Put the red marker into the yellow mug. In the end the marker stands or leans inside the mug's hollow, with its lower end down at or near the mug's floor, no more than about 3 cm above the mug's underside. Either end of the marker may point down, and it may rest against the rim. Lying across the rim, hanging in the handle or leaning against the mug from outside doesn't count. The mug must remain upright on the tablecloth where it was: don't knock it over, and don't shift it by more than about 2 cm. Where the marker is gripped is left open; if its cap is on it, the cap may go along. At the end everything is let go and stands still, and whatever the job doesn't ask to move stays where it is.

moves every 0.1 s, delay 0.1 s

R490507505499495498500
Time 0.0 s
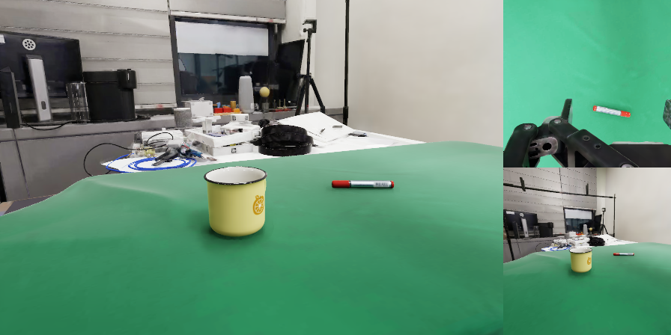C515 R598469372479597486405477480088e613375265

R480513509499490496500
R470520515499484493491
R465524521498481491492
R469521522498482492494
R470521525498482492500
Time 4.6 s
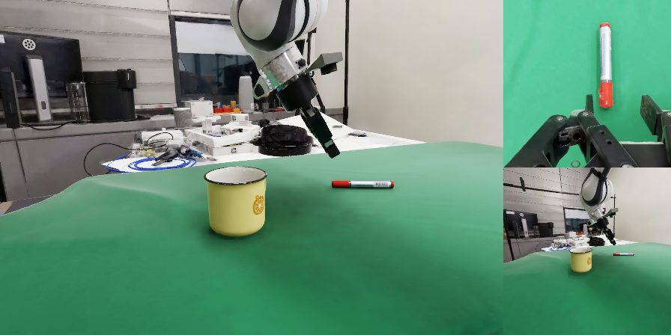C515 R542532404553585496493500400050e566413322

R500501502
hold
hold
hold
hold
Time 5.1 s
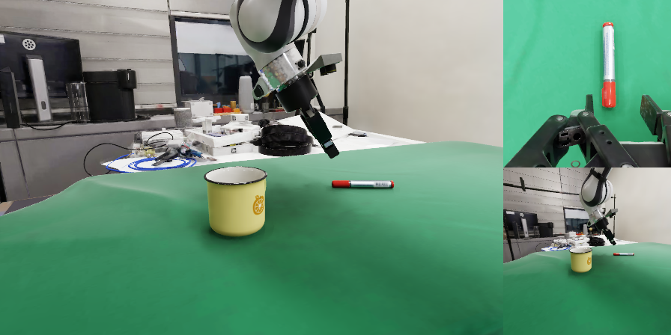C515 R542532405553585497493500400050e566414323

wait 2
R510508498500500500495
R520517497500501500495
R527526496
R529530494
R527529493
R519521493
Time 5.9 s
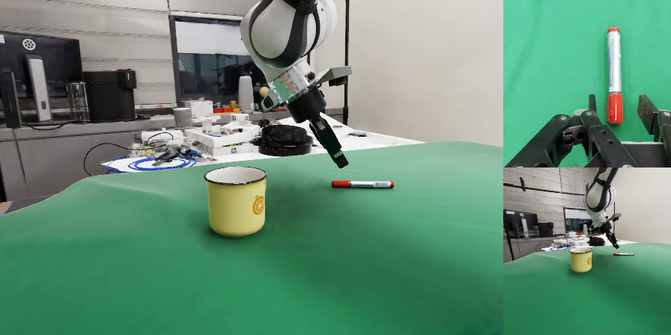C515 R548539405554584497493500400045e566415324

R514516493
R511512493
R509511493
R509511493
R508509494
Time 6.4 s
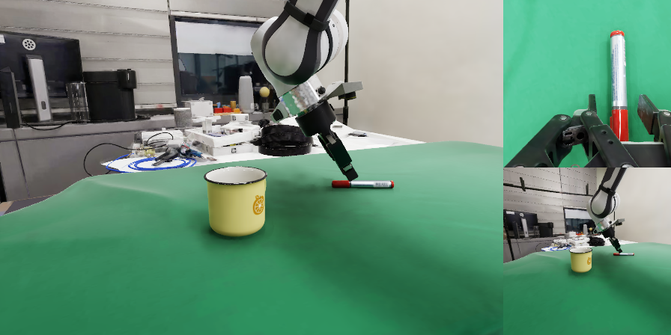C515 R552545405554584497494500400045e567417325

R507509494
R507509494
R507509494
R506508494
R506507494
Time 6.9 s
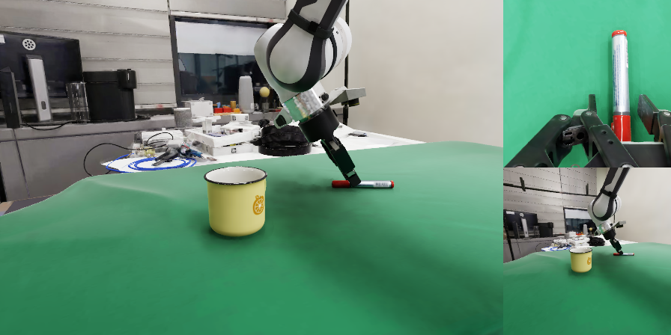C515 R554548405554584497494500400045e567418326

R505504494
R504503494
R503501495500502501460
R503501495500502501460
R503501495500502501460
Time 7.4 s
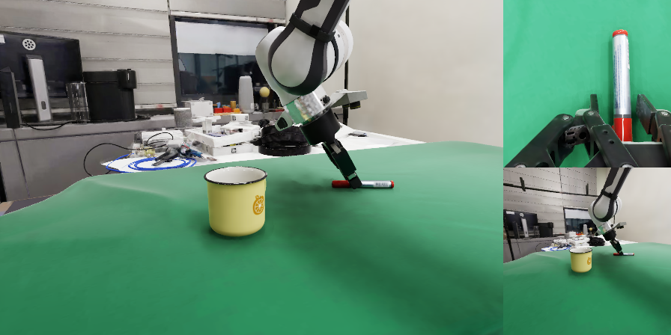C515 R554549405554584497494500400037e567418326

R503501495500502501468
R502501494500502501478
R501501494500502501484
R501501494500501501484
R501501494500501501484
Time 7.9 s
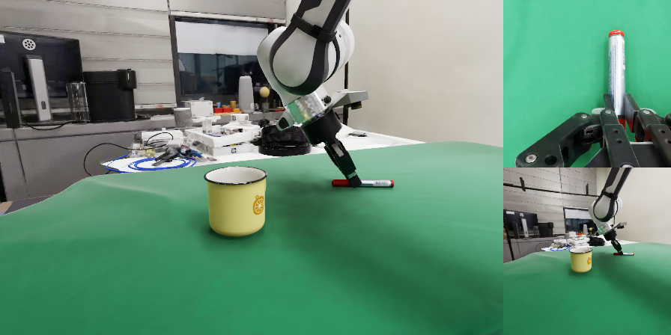C515 R555549405554584496493500400016e567418326

R500501495
R500501496
R500501497
hold
hold
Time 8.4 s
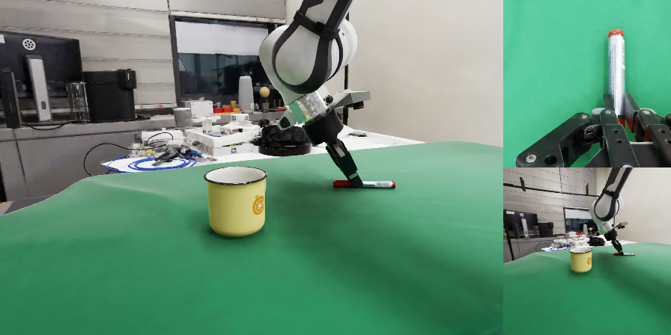C515 R555549403553585496492500400016e568417326

hold
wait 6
R497486499500499503490
R494471497499498506490
R485453492498496513490
R479438486497494520490
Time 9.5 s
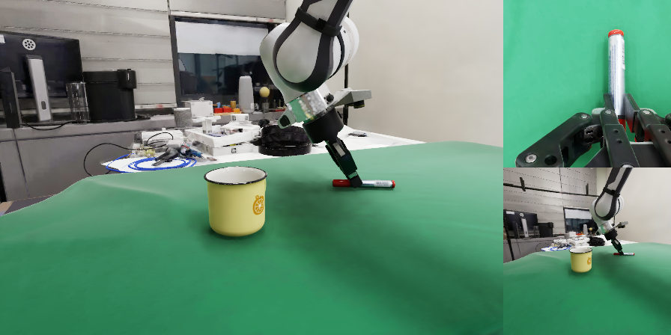C515 R554547403551586496493500400016e570414325

R472430478496492525490
R470429472495491526490
R467434465495490526490
R464441462496490526490
R460448460496490526490
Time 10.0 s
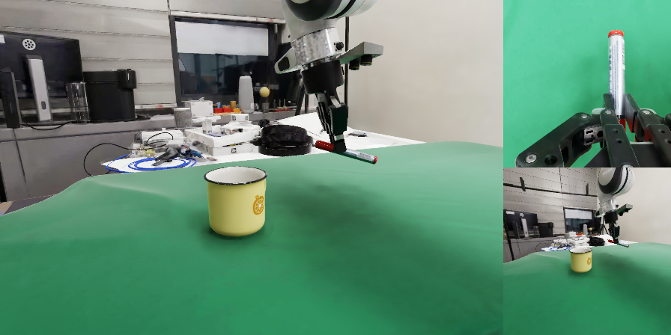C515 R541527397523597496501495400016e580398316

R459453460496490526490
R461460463497490524490
R464465467498491522490
R469471472499492519490
R469474473499492519490
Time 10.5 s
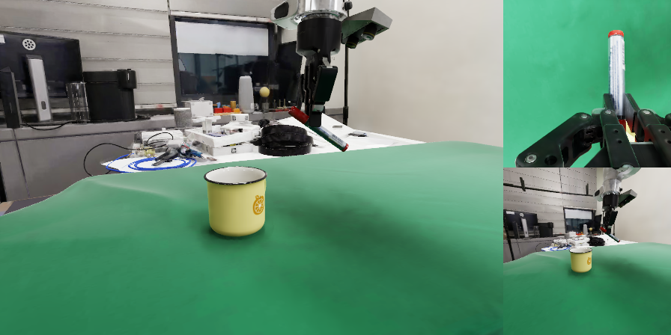C515 R525514384493599492513493401016e588387305

R467475473499492519490
R468476475499492518490
R467477475499492518490
R465478474499492519490
R465480475499492518490
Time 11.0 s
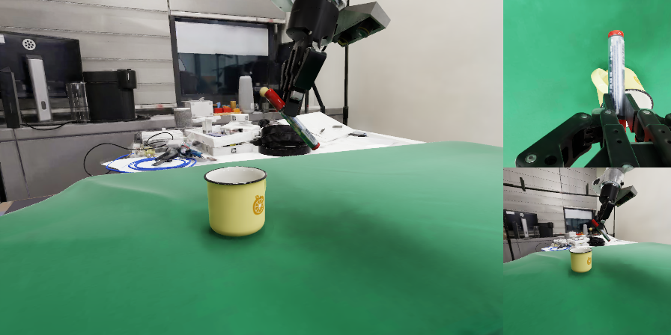C515 R512508373471595487521493402016e590384300

R465483475500492518490
R466485477500493517490
R469487480500493516490
R473487484501494514490
R477489488501495512490
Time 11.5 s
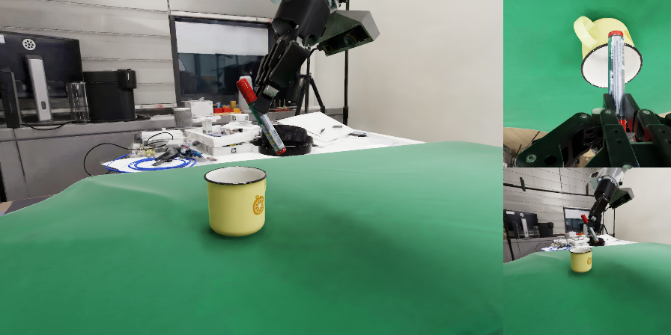C515 R500506363454587482528495404016e590383298

R480490491502496510490
R482491494502496508490
R484492495501496507490
R484492497501497507490
R484493498501497507490
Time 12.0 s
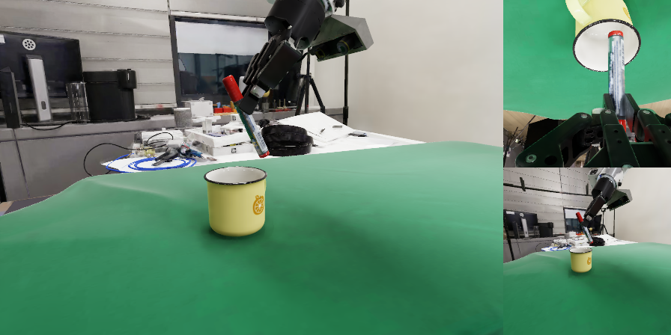C515 R495506359448583481531497405016e589383298

R484493498501497507490
R484494498501497506490
R486493499501497506490
R489493501502497505490
R490492503502498504490
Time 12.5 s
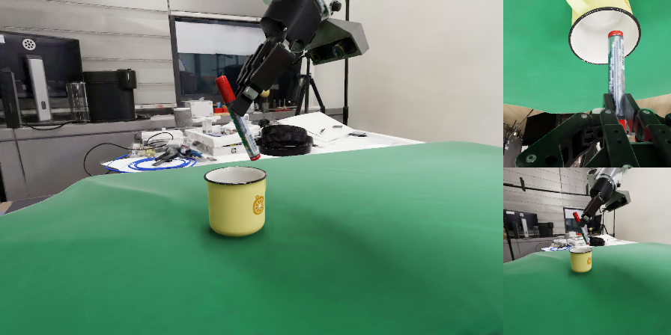C515 R492506357446581480532497405016e589383298

R491492504502498504490
R491492503501498504490
R491492503501498504490
R492492503501498503490
R493493504501499503490
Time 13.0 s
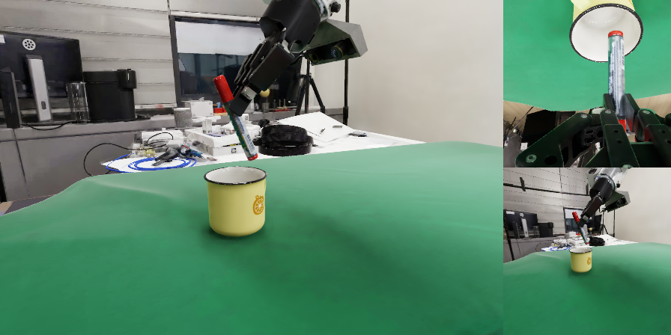C515 R492506357445581480533499406016e589383298

R495494503
R497497502
hold
hold
hold
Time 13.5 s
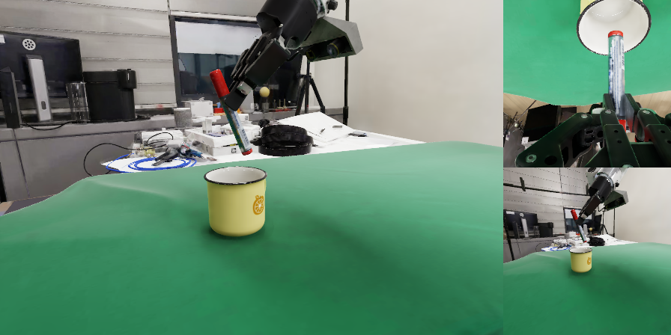C515 R490504358443580481533501406016e589384299

hold
R498512497
R497523497
R497536497
R497544500
R498540501
R497536502
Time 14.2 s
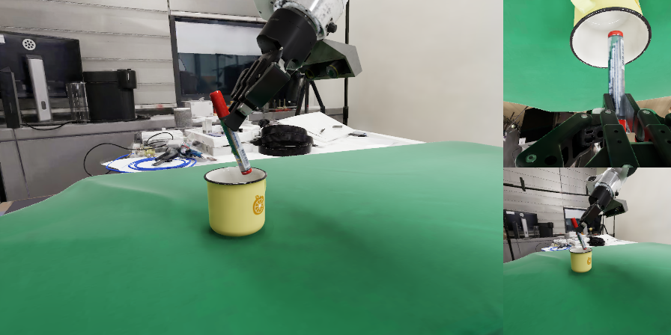C515 R490513357443579479534499406016e587386304

R496529503
R496524504
R496520503
R496517503
R497515503
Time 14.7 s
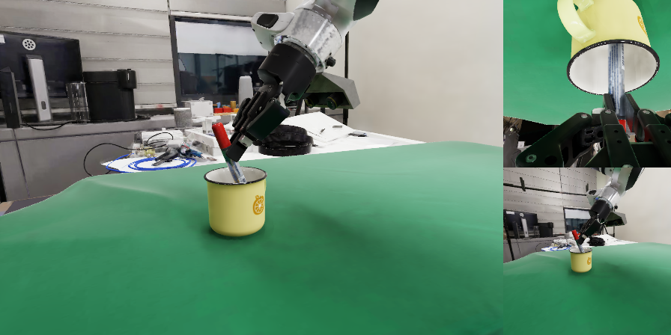C515 R490523357442579478534499406016e586391311

R497512502
R497511502
R498511502
R498512502
R498511502
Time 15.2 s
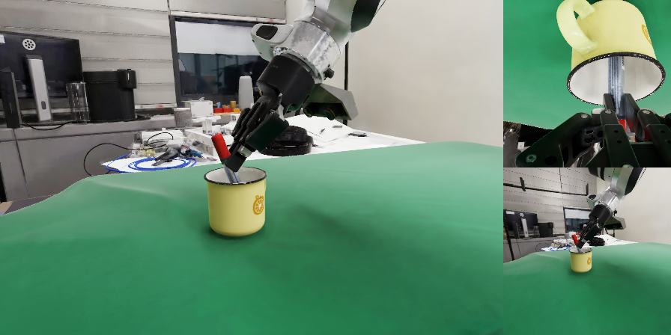C515 R490526357442579478534499406016e585393313

R498508502
R498506502
R498504502
R499503502
R499503502
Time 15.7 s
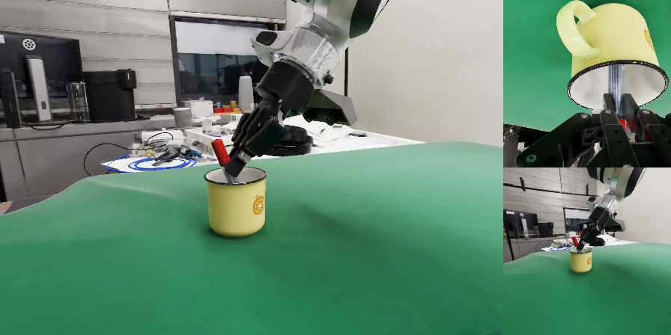C515 R489528357442579478534499406016e585394315

R499502501
R500502500
R501502500
R502501501
R503501501
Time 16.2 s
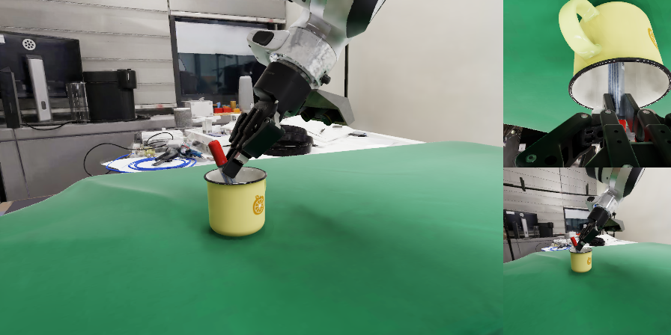C515 R489528357443579480534501406016e584394314

R503500501
hold
hold
hold
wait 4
R501499499499499500515
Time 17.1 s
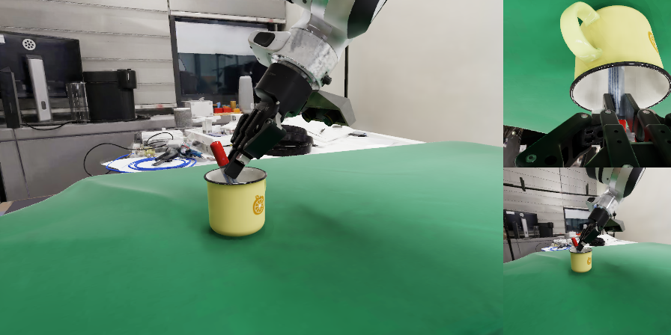C515 R489529357443580480533500406016e584395314

R500499499499499500515
R500499499499499500515
R500499499500499500506
hold
hold
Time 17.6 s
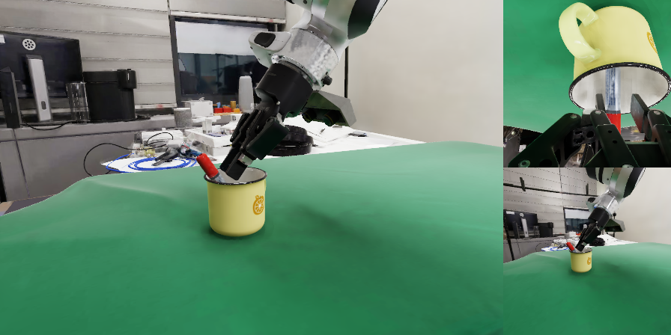C515 R489529357443580480533500406031e584395314

hold
hold
hold
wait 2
R504491501
R507483503
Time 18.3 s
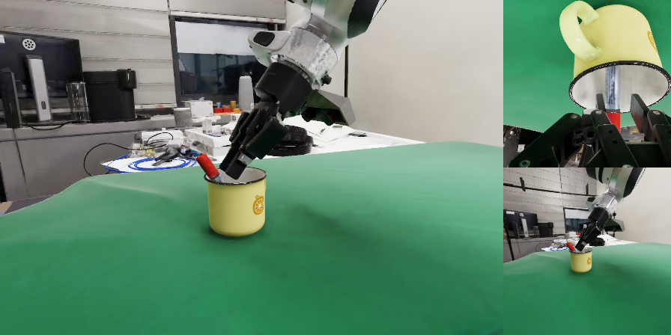C515 R489528357443580480534500406031e584394314

R513468504
R518457505
R523449504499502499535
R528447502499502498535
R528450500499502497540
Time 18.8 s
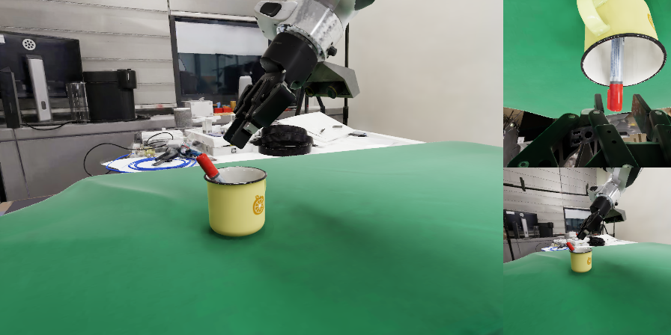C515 R492515361442578479536502407039e587389307

R527455499499502497540
R521472496499502497535
R515487495499503497525
R510499494499503497516
R508505494498502498506
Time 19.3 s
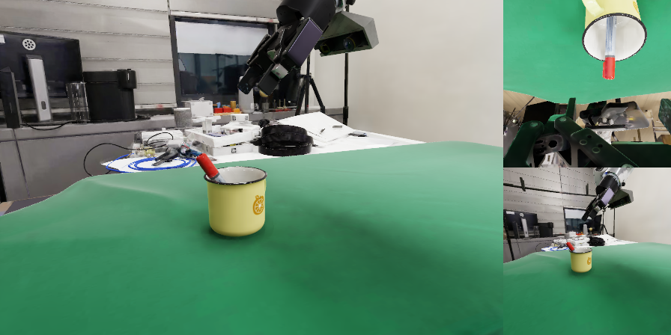C515 R497500362442579480535502407085e591382297

R506506495498502498500
R505506497498502498500
R504504498
R502502500
hold
